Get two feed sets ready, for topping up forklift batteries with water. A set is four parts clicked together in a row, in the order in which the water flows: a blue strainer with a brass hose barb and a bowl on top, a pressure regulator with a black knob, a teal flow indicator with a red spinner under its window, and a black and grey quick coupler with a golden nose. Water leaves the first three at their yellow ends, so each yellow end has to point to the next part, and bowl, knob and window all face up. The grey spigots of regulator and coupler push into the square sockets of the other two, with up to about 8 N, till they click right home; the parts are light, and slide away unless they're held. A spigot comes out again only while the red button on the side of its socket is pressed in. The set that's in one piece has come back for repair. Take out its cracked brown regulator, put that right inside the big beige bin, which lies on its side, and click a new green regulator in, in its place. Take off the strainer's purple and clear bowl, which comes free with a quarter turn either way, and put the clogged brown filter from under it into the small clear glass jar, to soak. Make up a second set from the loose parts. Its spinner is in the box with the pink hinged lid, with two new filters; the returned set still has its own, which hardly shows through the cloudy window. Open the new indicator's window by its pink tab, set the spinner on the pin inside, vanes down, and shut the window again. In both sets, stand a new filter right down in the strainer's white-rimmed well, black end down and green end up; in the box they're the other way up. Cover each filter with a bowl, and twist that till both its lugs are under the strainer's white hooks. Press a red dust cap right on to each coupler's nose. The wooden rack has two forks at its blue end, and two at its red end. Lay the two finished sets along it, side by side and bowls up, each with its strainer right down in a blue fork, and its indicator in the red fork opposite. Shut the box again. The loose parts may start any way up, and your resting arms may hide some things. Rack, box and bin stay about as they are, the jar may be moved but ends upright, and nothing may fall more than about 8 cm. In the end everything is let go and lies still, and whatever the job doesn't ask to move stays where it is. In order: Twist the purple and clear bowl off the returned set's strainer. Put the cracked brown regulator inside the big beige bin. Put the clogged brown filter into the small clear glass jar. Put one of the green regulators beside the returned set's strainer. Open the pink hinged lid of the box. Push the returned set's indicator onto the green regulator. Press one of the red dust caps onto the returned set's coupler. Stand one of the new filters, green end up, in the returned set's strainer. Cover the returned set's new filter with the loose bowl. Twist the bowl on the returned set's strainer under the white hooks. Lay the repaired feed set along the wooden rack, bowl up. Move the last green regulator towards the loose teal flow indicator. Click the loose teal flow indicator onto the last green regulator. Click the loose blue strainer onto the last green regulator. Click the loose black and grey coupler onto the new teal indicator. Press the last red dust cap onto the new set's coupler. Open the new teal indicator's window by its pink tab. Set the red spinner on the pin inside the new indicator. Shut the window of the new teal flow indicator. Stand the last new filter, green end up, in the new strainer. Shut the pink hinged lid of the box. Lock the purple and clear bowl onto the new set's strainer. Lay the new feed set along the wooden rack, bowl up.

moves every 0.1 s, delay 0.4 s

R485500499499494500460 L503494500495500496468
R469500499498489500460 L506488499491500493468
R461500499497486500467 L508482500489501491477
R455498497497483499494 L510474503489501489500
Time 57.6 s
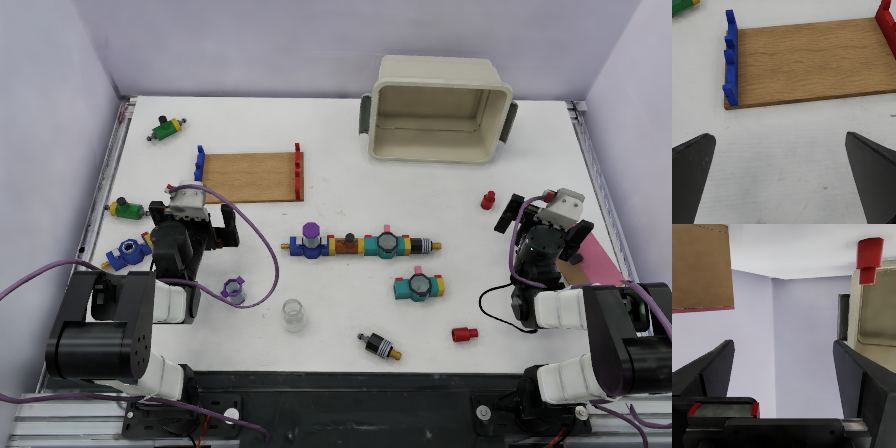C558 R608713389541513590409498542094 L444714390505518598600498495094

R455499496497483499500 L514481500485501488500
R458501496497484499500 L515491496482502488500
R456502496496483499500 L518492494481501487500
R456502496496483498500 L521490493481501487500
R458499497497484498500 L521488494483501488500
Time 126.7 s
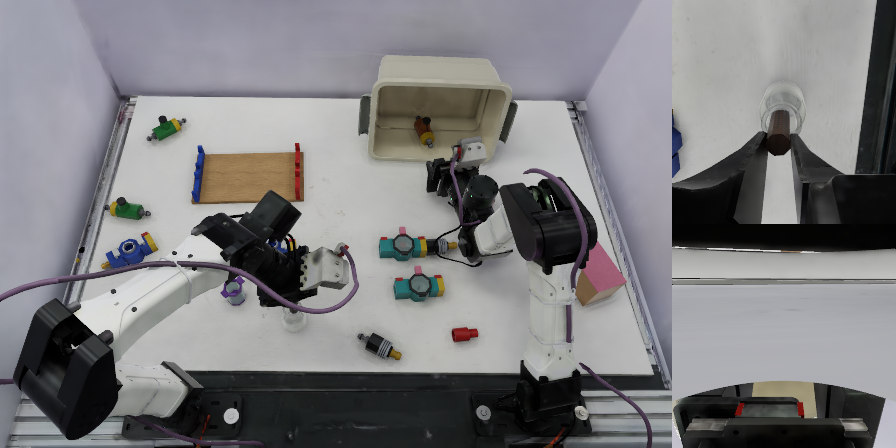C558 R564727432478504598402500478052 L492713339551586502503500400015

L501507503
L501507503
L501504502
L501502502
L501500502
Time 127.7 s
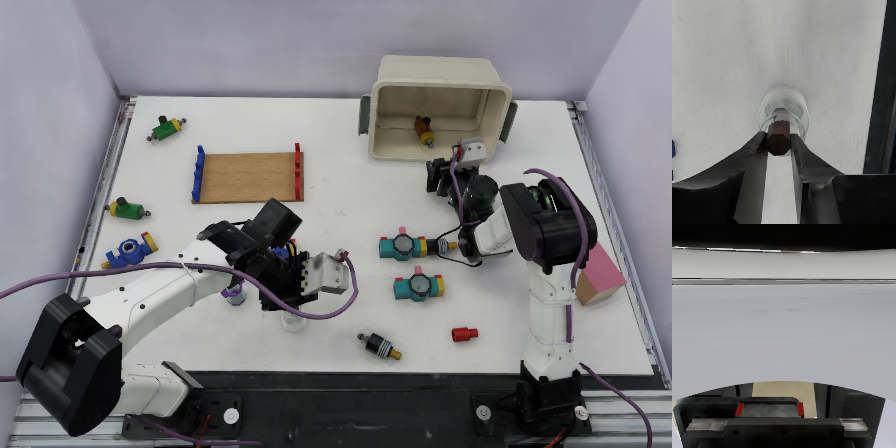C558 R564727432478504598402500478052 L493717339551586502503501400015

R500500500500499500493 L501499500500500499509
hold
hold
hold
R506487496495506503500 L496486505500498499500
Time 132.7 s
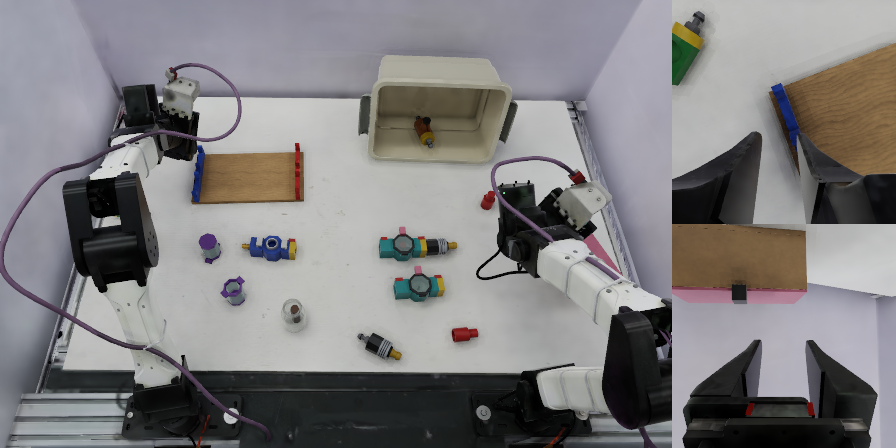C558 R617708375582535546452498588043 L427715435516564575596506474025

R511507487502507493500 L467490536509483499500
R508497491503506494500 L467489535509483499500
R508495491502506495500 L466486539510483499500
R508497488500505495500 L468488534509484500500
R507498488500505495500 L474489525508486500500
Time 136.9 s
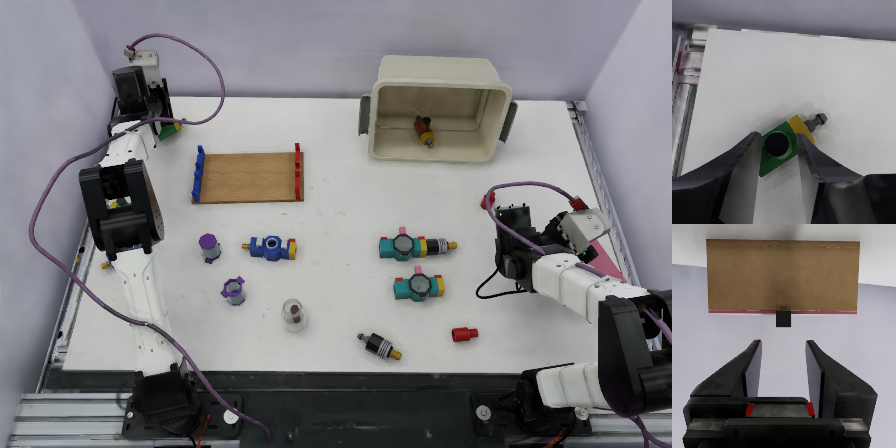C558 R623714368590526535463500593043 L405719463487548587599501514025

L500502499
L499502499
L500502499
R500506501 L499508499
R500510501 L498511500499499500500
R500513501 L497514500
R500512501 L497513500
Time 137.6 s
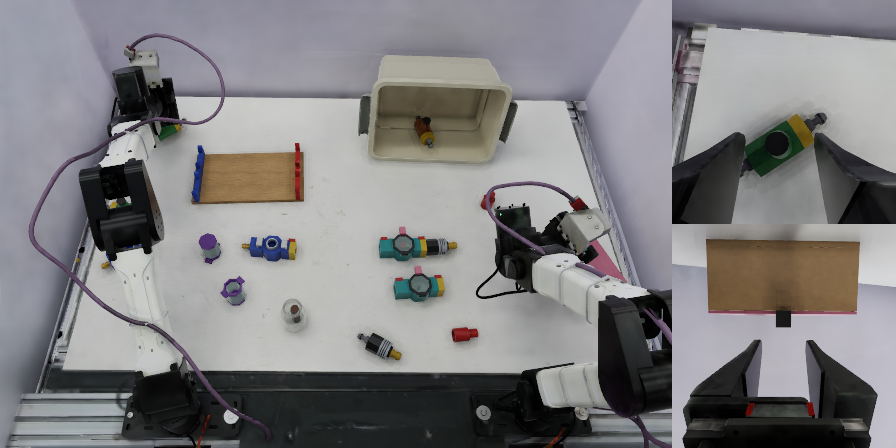C558 R623714368590526535463500593043 L405719462487548587599501514050

R500511502 L498510501
R500510503 L498507501
R500511503 L498505502503499501500
R500512502 L498506503503499501500
R500512502 L497506503503499501500
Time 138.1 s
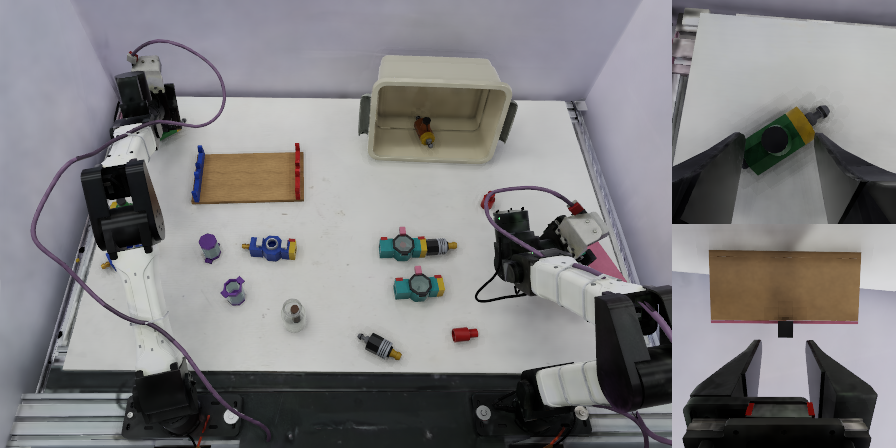C558 R623717368590526535463500593043 L405724462487551585599501514050

R500509502 L497503504503499501500
R500506502 L498502503
R500504502 L498501502
R500503501 L499500502
R500504501
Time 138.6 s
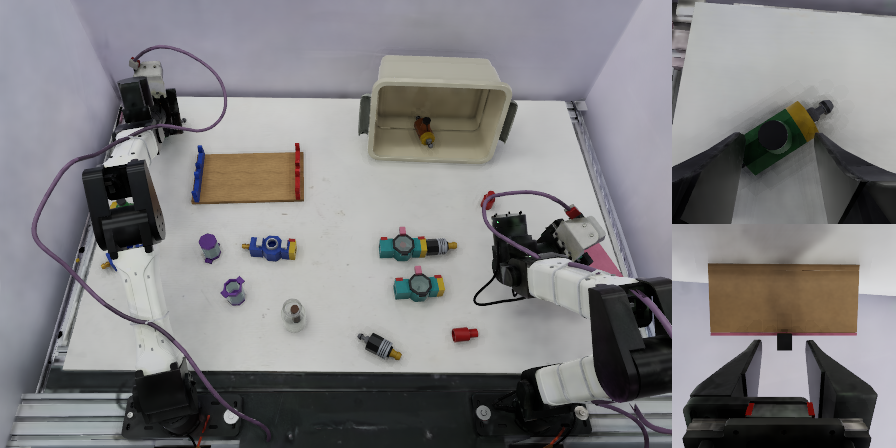C558 R623720368590526536463500593043 L405727462487551585599501515050

R500504500
R500504500
R500502500
hold
hold
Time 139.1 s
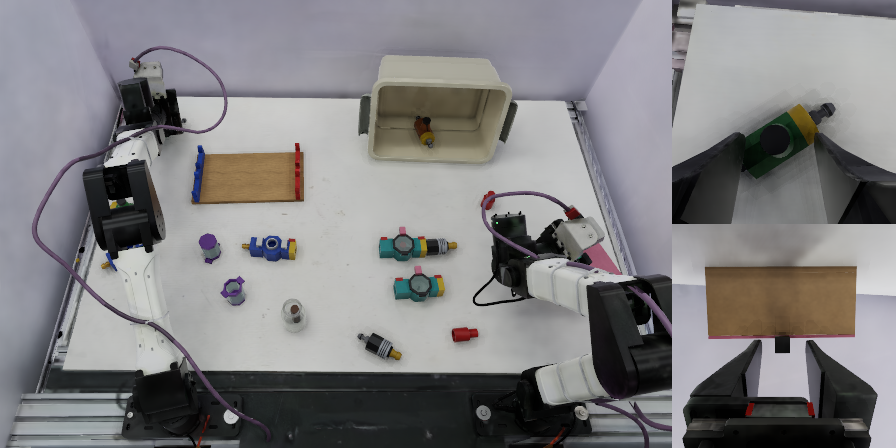C558 R623721368590526536463499593043 L405727462486550586599501515050

hold
R500500500500500500460 L500500500500500499460
R500500500500500500460 L500500500500500499460
R500500500500500500471 L500500499500500499462
R500500501500500500488 L501503498499500499478
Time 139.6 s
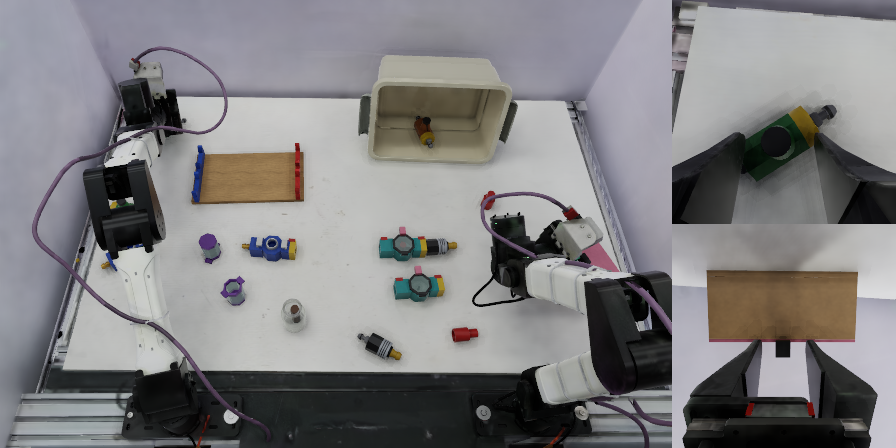C558 R623721368590526536463500593043 L404727462486549586599501515050

R500500501500500500488 L500502498499500499479
R500500501500500500488 L500502498499500499479
R501495501497500508490 L501488497
R502491502494500515490 L501473497
R502488502493499519490 L509463490499502500490
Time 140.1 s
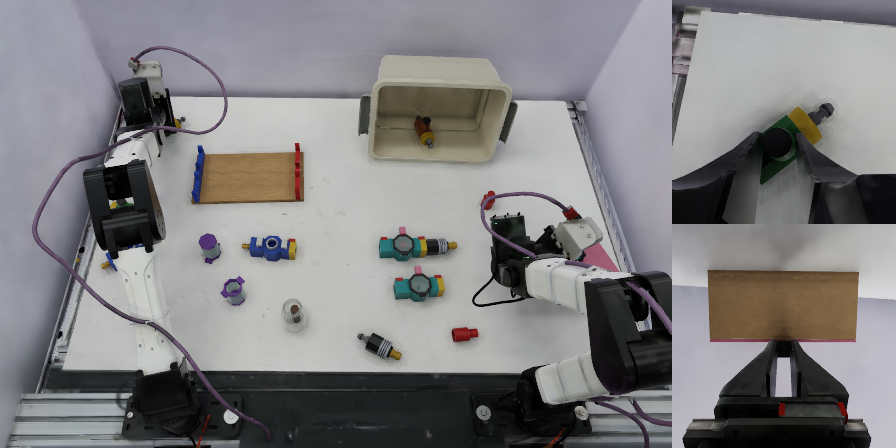C558 R623721368590526536463500593014 L404727463486548587599501516023

R502488499492499521490 L517453483499504500490
R500490497492499519490 L524444479500506500490
R500491497492499518490 L529438477503507501490
R500492496492499518490 L536434480507509502490
R500493496493499518490 L543435480508511502490
R499495495494498515490 L537442488509510502490
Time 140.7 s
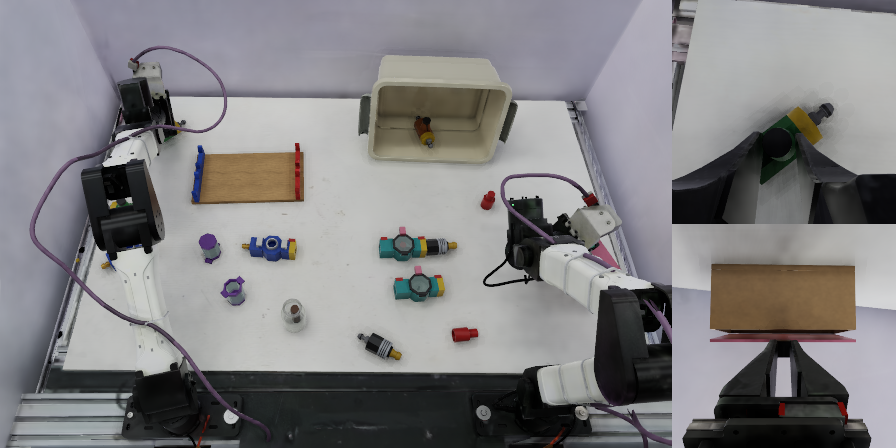C558 R625718370585542533464500593014 L405726459486553584599501516023

R499496495494498515490 L535446489510510502490
R500496495493498515490 L534451486509510502490
R500495496492498517490 L537453480509510502490
R499497496493498514490 L533450488510509502490
R500498496493499514490 L537449487511510502490
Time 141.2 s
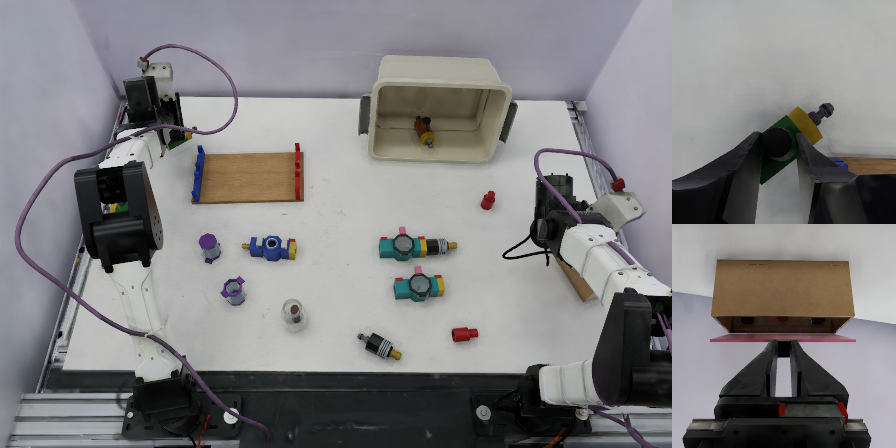C558 R626715371576559529464499593014 L416717449492556582600500510023

R500498496493499515490 L542455485510511502490
R501497496492498517490 L543460478509511502490
R500499496493498515490 L534459486510509502490
R500500496492498515490 L533455488511509501490
R500500496492498515490 L534454488512509501490
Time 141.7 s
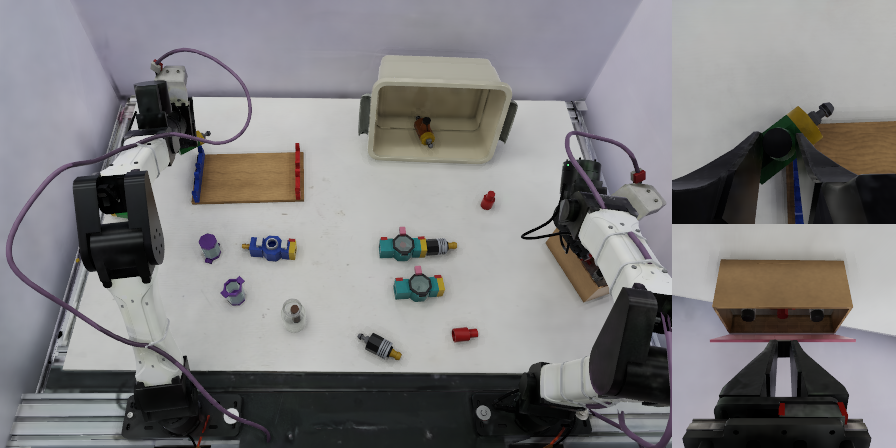C558 R628712371565571526464498593014 L427713440497556583600500504023

R501500497491499517490 L539458481511510501490
R499501496492498514490 L534460486511509501490
R499502496492498515490 L535461487511509501490
R499502495492498516490 L534462486511508500490
R500502496492498518490 L538466480510508500490
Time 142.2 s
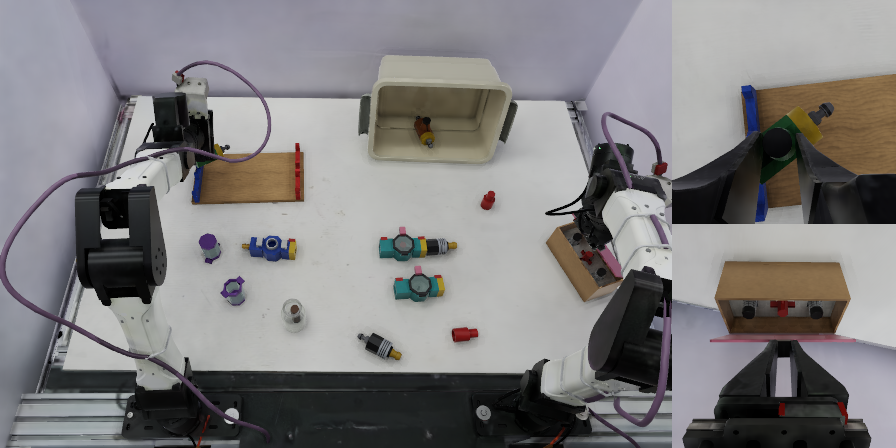C558 R630710372553582522464498593014 L439711430504557582600499496023

R499503495493498515490 L533466485510507500490
R496505495494498511490 L532465487511507500490
R494506494496498507490 L531466486511506500490
R494507494496498506490 L535470480510506500490
R493507494496498505490 L531470485510505499490
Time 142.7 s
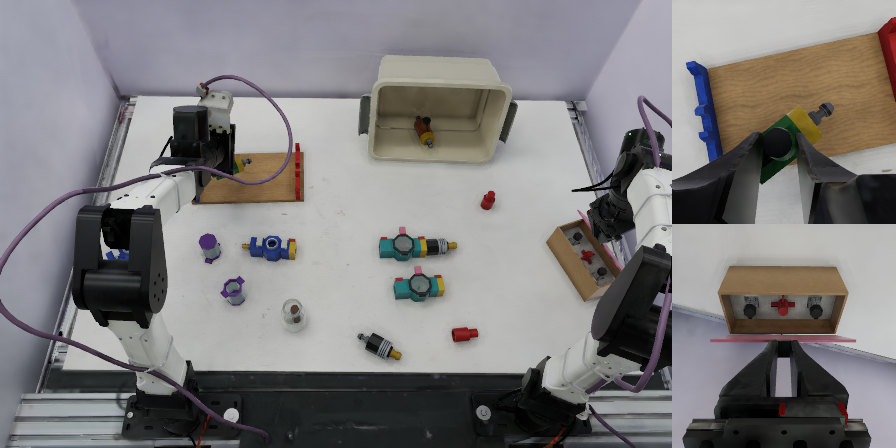C558 R632708373539591516465499594014 L452709420512557581599499485023

R493507494496498505490 L531469486510505499490
R494506494496499504490 L530471485510505498490
R494506494496499504490 L534474480510505499490
R494506494496499504490 L530474484510505499490
R494506494496499504490 L531474486510505498490
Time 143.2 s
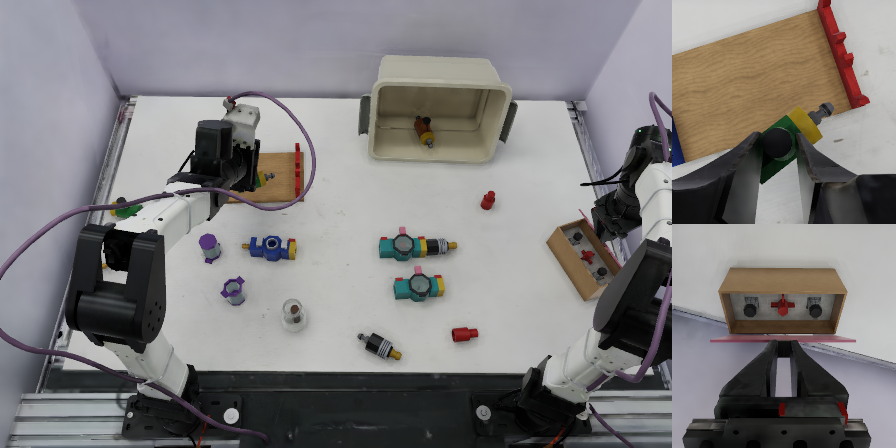C558 R633707373536592515464498593014 L466708410520556580597500476023

R494506494496499504490 L530474486510504498490
R494506494496499504490 L534477481509504498490
R494506494496499504490 L530477485509504497490
R494506494496499504490 L530478485509504497490
R494506494496499504490 L529480485509504497490
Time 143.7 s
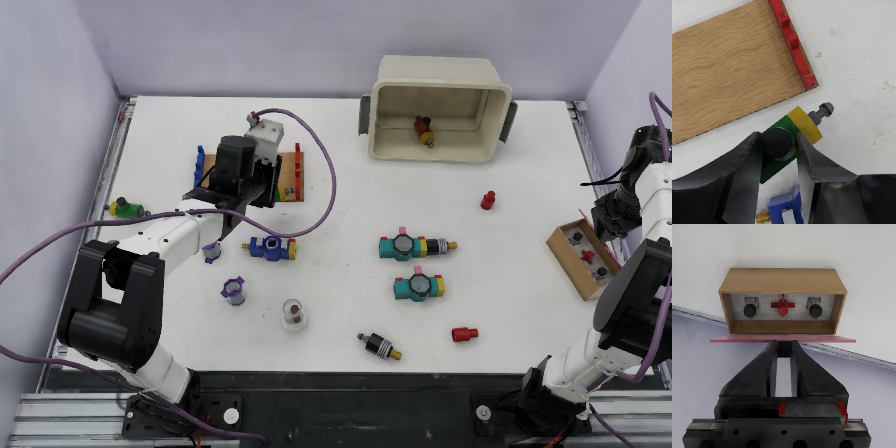C558 R633707373536592515464498593014 L476708402525556579595500470023

R494506494496499504490 L534482481509504497490
R494506494496499504490 L531480485509504497490
R494506494496499504490 L530482487509504496490
R494506493496499504490 L527484489509503495490
R494506494496499504490 L528487487509503496490
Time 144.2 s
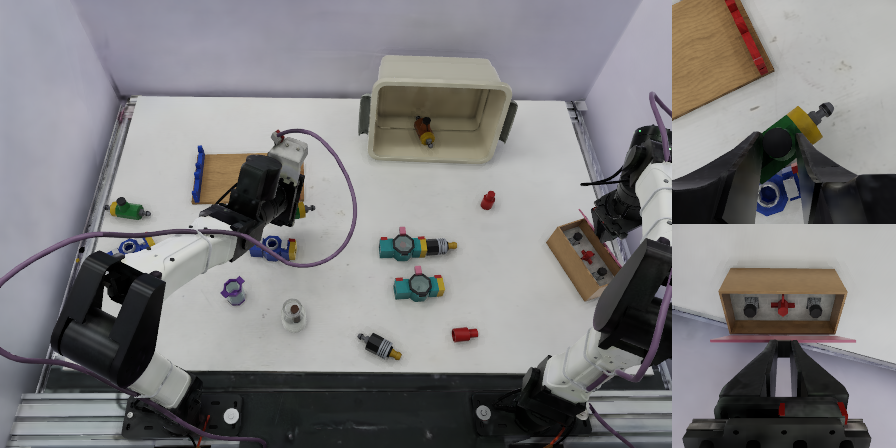C558 R633707373536592515464499593014 L488710392530556577593501463023

R494506494496499504490 L528487487508503495490
R494506494497499504490 L521482495509502495490
R494506495497499503490 L514484501509500495490
R494506495497499503490 L511487504508499495490
R494506494497499504490 L511490504507500495490
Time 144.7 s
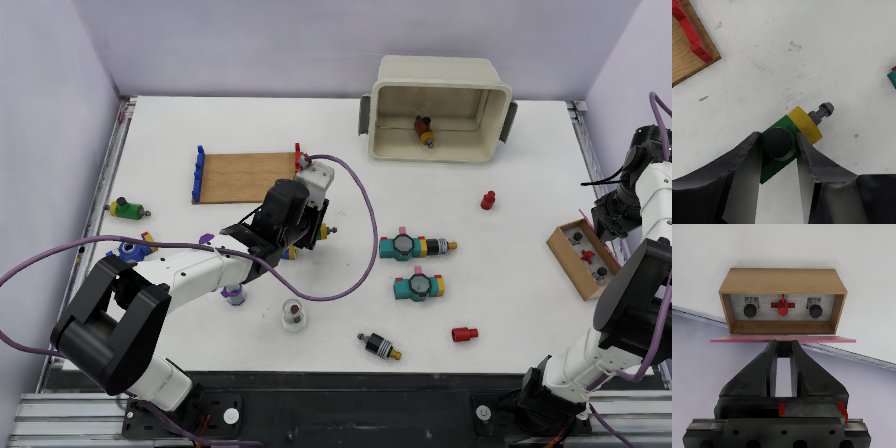C558 R633707373535592515464499593014 L499714383536557574589502455023

R494506494497499504490 L511492503507500496490
R495506495497499503490 L511494504506501496490
R495506495497499503490 L511495503506501497490
R495506495497499503490 L511495504506501497490
R495506496497499503490 L511494503506501497490
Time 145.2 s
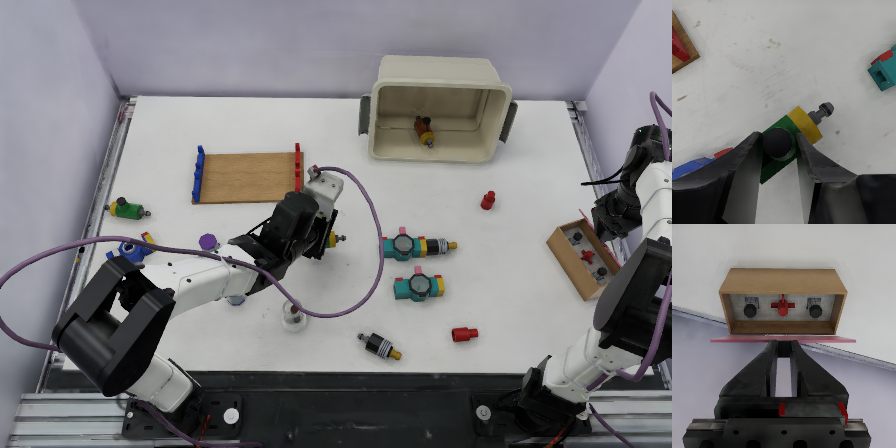C558 R633707373535592515464499593014 L502715380538554575589501454023

R495506495497499503490 L510492504506500497490
R495506495497499503490 L509490505506500497490
R495506495497499503490 L508488506506500496490
R495506495497499503490 L507487506505500497490
R495506496497499503490 L506488506505500497490
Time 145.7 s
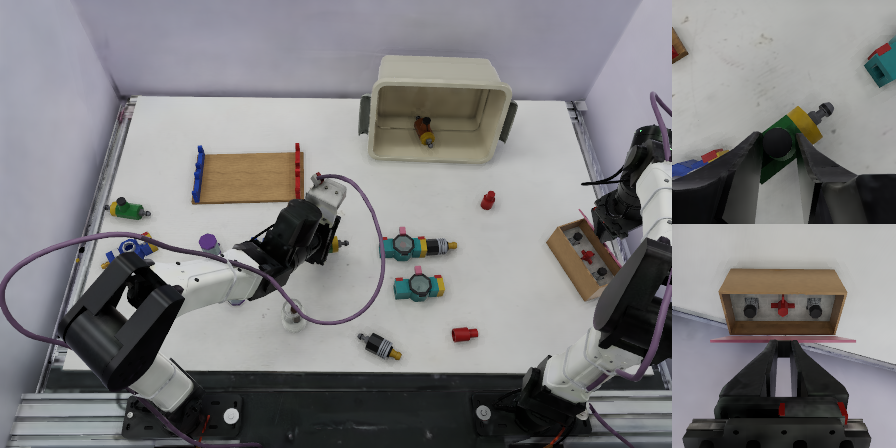C558 R633707373535592515464498593014 L504718379539554575588502453023

R495506495497499503490 L506487506505500497490
R495506495497499503490 L506488505505500497490
R495506496497499503490 L505490504504500498490
R495506495497499503490 L504492503
R495506495497499503490 L502495502
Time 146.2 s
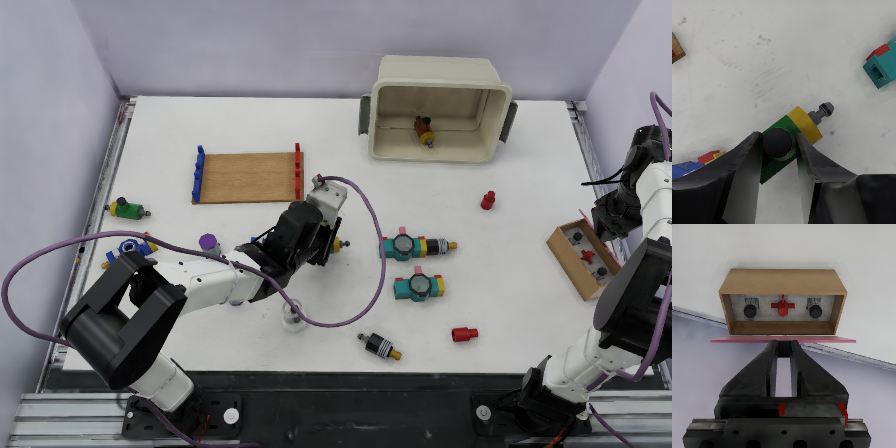C558 R633707373535592515464498593014 L504718379539553575588501453023

R495506495497499503490 L501496502
R495506496497499503490 L501496501
R495506496497499503490 L501497501
R495506495497499503490 L501497501
R495505496497499503490 L501497501
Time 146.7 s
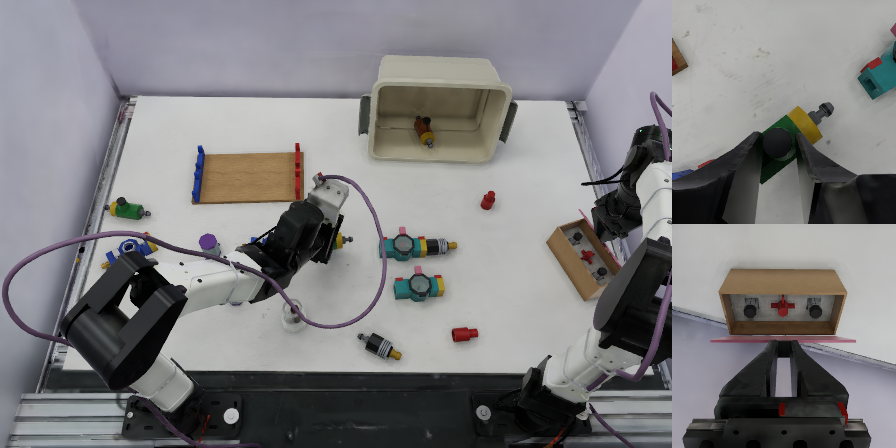C558 R633707373535592515464498593014 L505716380540550577589501453023

R495506495497499503490 L501497501
R495506495497499503490 L501497501
R495506496497499503490 L501497501
R495506496497499503490 L501497501
R495506495497499503490 L501497501
R495506496497499503490
R495506495497499503490
R495506496497499503490
R495506495497499503490
R495505495497499503514
R495506495497499503513
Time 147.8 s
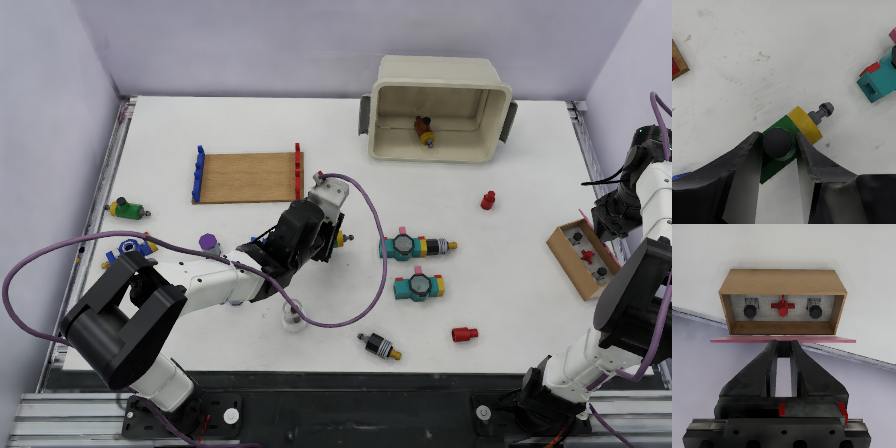C558 R633707373535593515464498593014 L506716380540549577589501454023

R496505496497499503511
R500499498
R503493501503501497500
R504492502503501497500
R504492502503501497500
R499483500503501497500 L500508500500504500490
R493474499503501497500 L501515500501509500490
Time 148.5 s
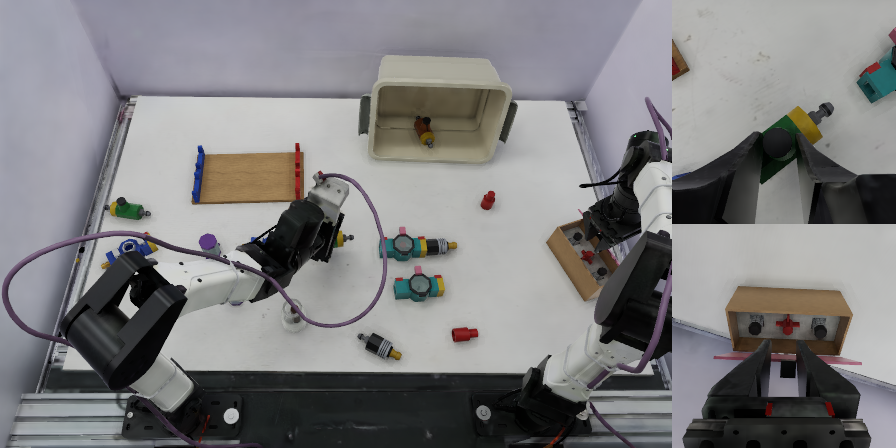C558 R630711371529595510462502593025 L506716380540549577589501454023

R491479499506498491500 L501522500501509500490
R491487500509495484500 L500531498500508500490
R491501501511493479500 L497540497498505501490
R495509505512492476500 L496541497497503501490
R502511512515492474500 L496530498
R505510517516492472500 L496519499
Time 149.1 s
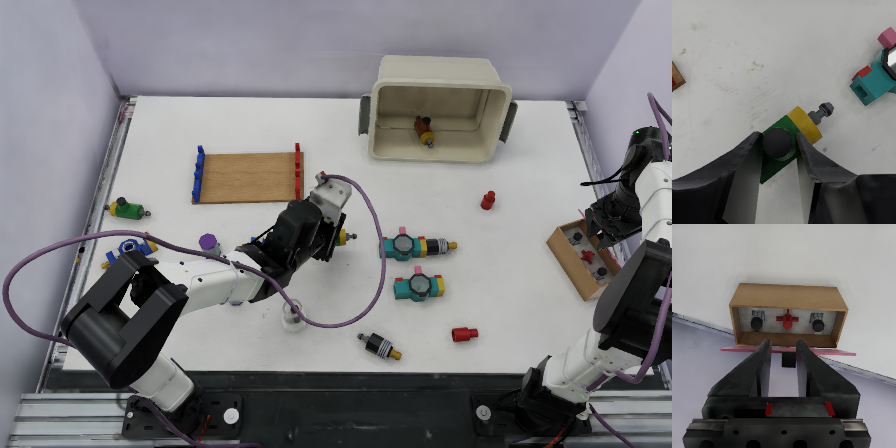C558 R627707370533593514460500591025 L508716381545546576585502448023

R511508519515494476500 L496512499
R515505522514496480500 L495512498
R522504524511499486500 L494514497
R523507522509499490500 L494515496
R525496521507500493500 L494515496
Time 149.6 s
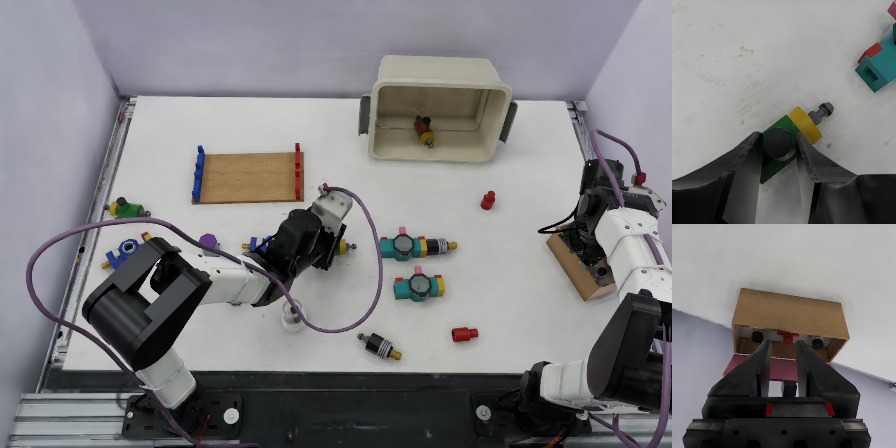C558 R622715366551581529448502585025 L508723381547547575584502446023

R526490518504500494500 L496511497
R526483518503500496500 L499505499
R525478521504499497500
R518482519504499498500
R516488517503498498500
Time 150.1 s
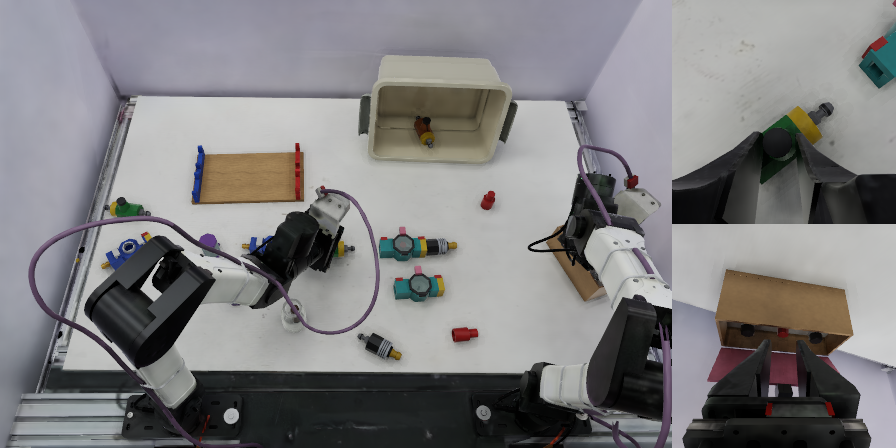C558 R628717370557574535447501585025 L507726380547548574584502446023

R515492515
R517492516
R514492516503499499500
R512493516503498499500
R511494516503498499500
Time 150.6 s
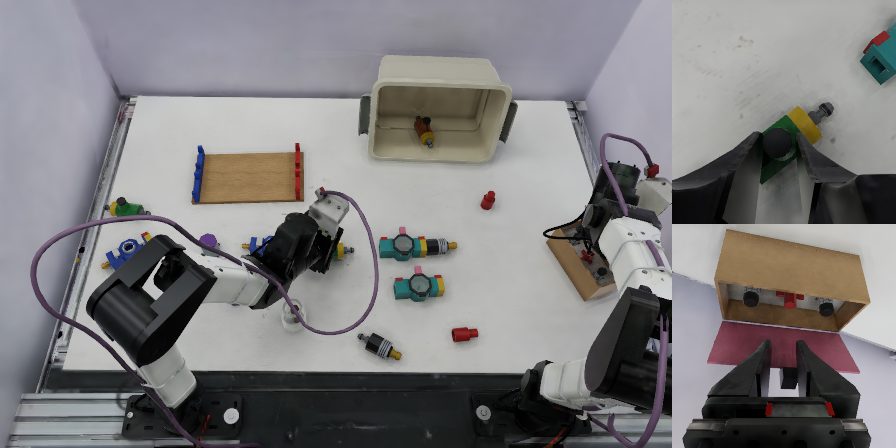C558 R636713373559572535447502585025 L507727380547548574584502445023

R513494516503499499500
R514494517504499499500
R514494517504499498500
R513494517504499498500
R510494516504499498500
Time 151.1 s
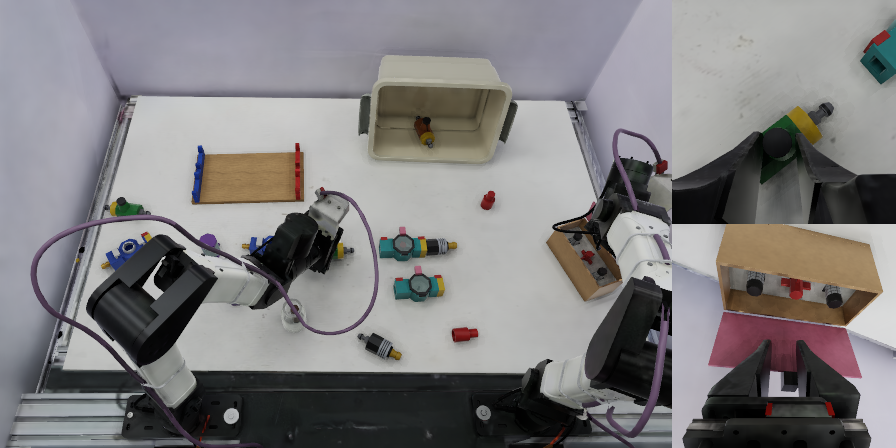C558 R639712374559573535447503585025 L507727380547549574584502445023

R508494516505499498500
R506494515505499498500
R506494515505499498500
R506494514505499499500
R506494514504499499500
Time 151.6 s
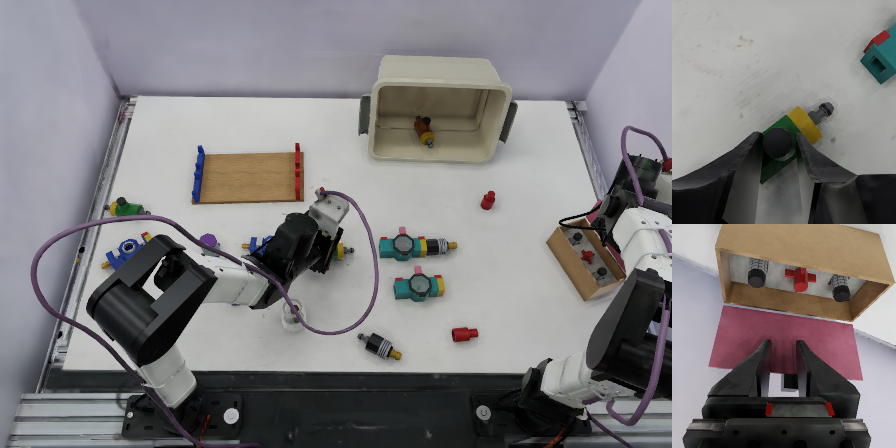C558 R642712374559573534447503585025 L507727380547549574584502445023

R505494512504499499500
R503495509503500499500
R501497505
R501498502
hold
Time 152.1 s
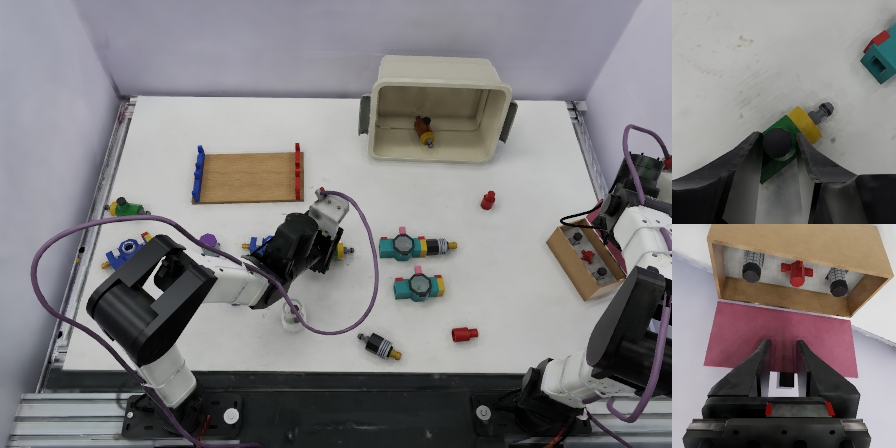C558 R643712376559572536447502585025 L507727380547549574584502445023

hold
hold
R499502499
R499502499
R499501499
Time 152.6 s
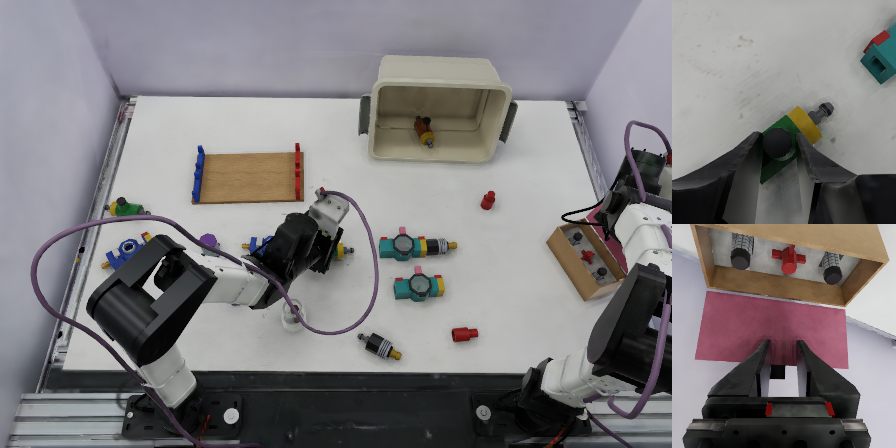C558 R643710379559571538446500584025 L507727380547549574584502445023

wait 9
R500501498500500500535 L500500500500500500521
R500501498499500500535 L500500500500500500521
R500501498499500500525 L500500500501500500519
hold
L499501499
L499501498
L499502498
R490494497499499500500 L498487498500501501500
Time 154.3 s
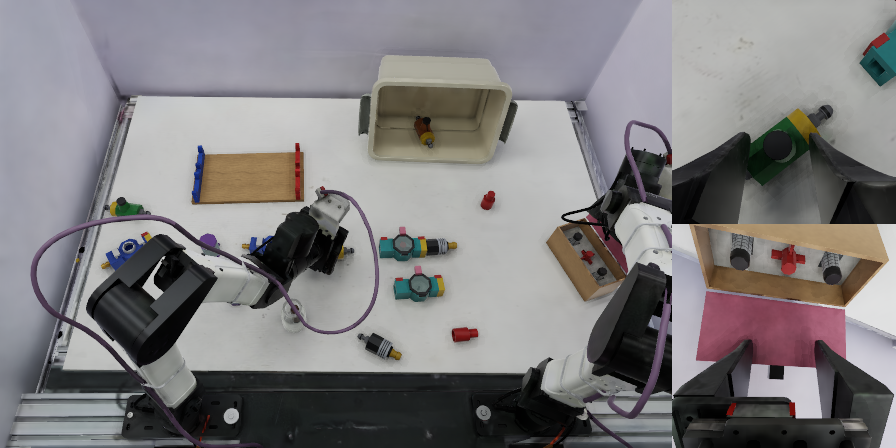C558 R643710378559571538447500585060 L507726380547548574584502445042

R480488494499498500500 L497472498
R479486493 L496470498499501502500
R477482497498491500500 L495465500499505508500
R479481498495486501500 L491472500497509515500
R477485501491480502500 L484482496493512522500
R471488502489475503500 L479487493491514525500
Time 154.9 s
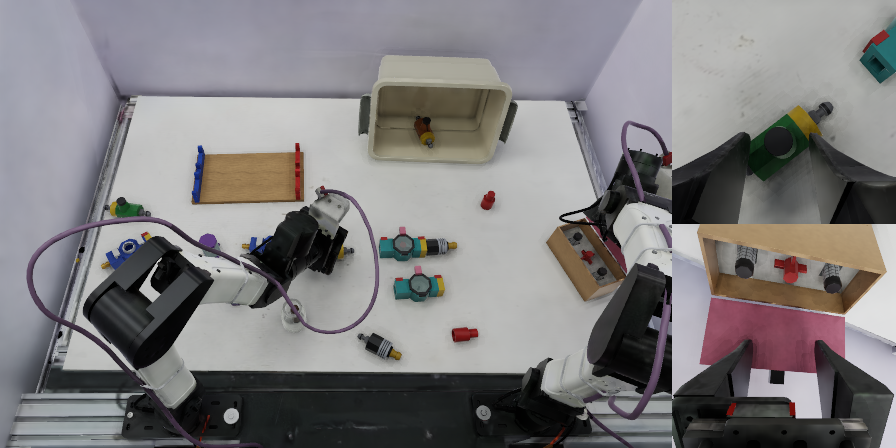C558 R641711377558573536446502584060 L506724380547549574584502445042

R467493502488472504500 L474490489490517526500
R465496501487470504500 L471491487489519525500
R465498501488469504500 L468493486488521524500
R465499502488469504500 L467493486487522523500
R465500502489469505500 L467496485487524521500
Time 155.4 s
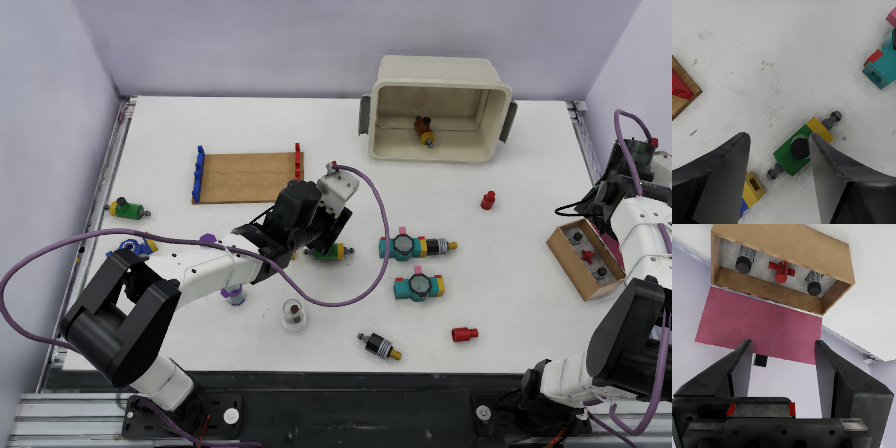C558 R634705377552576540433507574060 L505712383545556569577514438042

R464501503489469505500 L466500483485525519500
R464503503489468505500 L464508482483526517500
R463504502489468505500 L464513481482527516500
R463504502490468505500 L464516480481529513500
R464504502491468505500 L466516479481530510500
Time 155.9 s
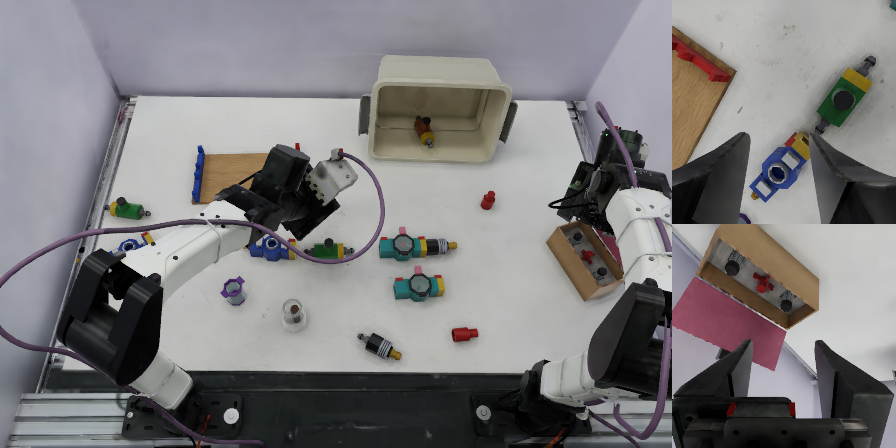C558 R623703377536582544413513548060 L496706384542572555557526422042

R464504502492467506500 L468518479481531505500
R463504502492467506500 L470520479482531502500
R463504502493467506500 L474525477482531497500
R462504502494467507500 L479528477482531493500
R462504501495467507500 L487532477484526492500
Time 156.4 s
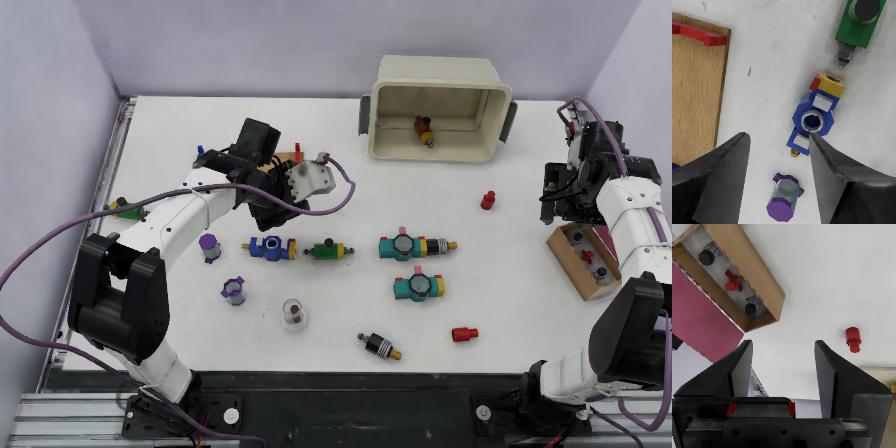C558 R611703378517589543402513511060 L480710384540587530527520406042

R462504501495467508500 L494534477487521491500
R461505501496467508500 L502522478490515492500
R460505501497467508500 L505511478492509493500
R460506501497467509500 L505505479492505494500
R460505501498467509500 L504503479492503495500
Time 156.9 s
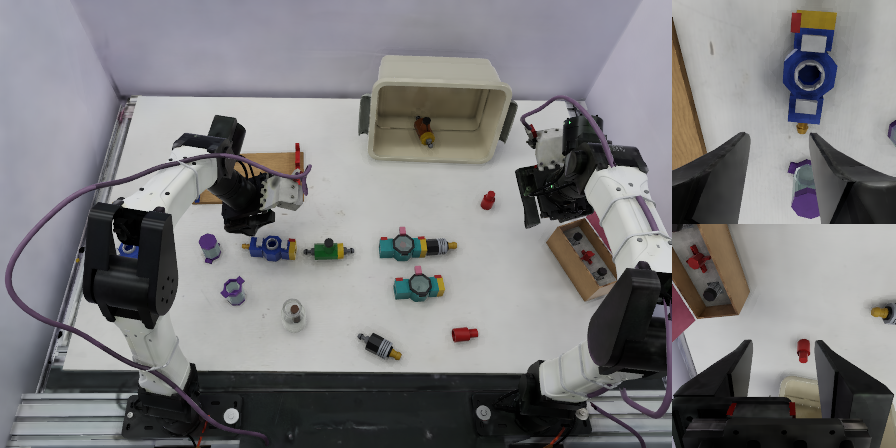C558 R602704378501592540402509480060 L470720383545589507501507400042

R460506501499467510500 L503503479491502496500
R460507500499467511500 L503503479491501496500
R459507499500467511500 L502503480491500497500
R459507500500467512500 L501503483492500498500
R459508500501467513500 L500501489495500499500
